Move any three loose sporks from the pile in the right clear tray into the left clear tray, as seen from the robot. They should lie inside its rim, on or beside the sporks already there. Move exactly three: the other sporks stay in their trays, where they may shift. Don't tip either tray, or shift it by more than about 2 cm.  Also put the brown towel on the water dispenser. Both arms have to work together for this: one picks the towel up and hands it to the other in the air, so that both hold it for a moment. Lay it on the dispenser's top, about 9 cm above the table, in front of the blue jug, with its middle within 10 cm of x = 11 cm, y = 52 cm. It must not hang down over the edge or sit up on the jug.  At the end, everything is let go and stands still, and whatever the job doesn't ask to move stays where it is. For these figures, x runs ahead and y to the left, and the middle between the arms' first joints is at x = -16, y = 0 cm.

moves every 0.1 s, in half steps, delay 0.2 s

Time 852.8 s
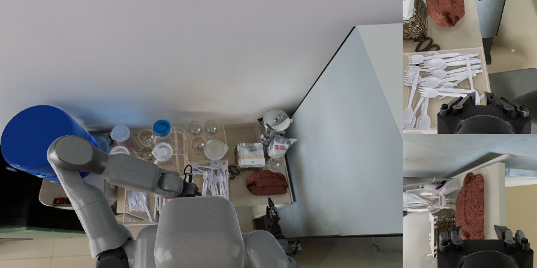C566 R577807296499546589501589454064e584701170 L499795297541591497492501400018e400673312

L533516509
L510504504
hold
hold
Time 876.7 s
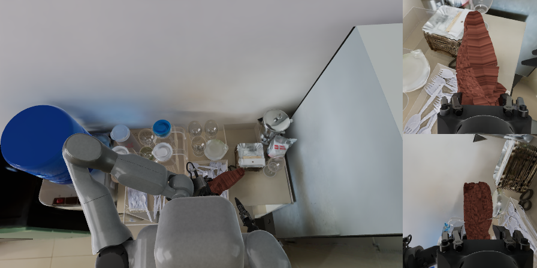C566 R537779294459507591525597504058e587702171 L514788309552583519536499407064e400683315

R513508492 L355496481496520510490e386444377
R506504501 L350500486496514512490e409438370
R506504501 L350504490497510516490
R504502501 L349508492495508517490
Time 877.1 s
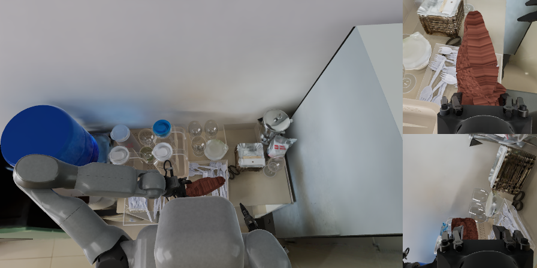C566 R541780290460509591525597502058e586696172 L491786304552585509519498402064e378676297

R504502501 L352510491495506517490e457468378
L351510497495504517490e477458387
L349508496495506517490
L351508495497504516490
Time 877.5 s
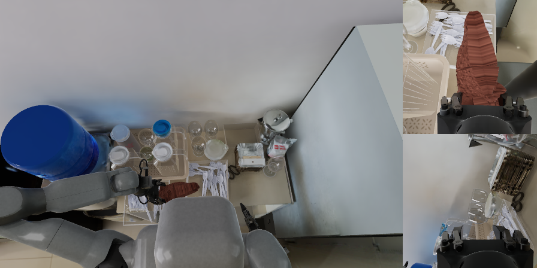C566 R541780290460509591526597502058e586696172 L457786301541591500509496400063e364667268

L354508491497504516490e507464420
L355508481496502514490e523450433
L351506472496502514490
L356502461501496508490
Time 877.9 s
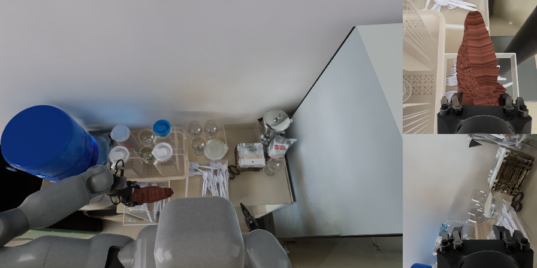C566 R542780290460509591526597502058e586696172 L426787298531595495502494400063e364660248

L362498454505492505490
L357496471514486502490
L351494497522480499490e534470449
L346494514528478500490e522484465
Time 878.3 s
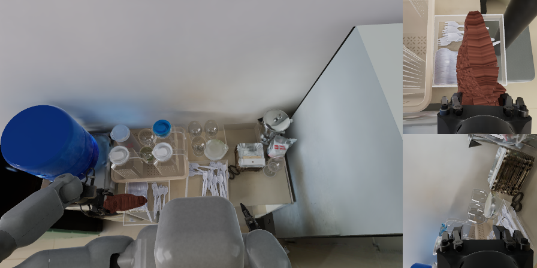C566 R542780290460509591526597502058e586696172 L398786289527596497503496400063e371650233

L343494520528478502490
L346492524528478500490
L346494528530478501490
L364508527524482502490
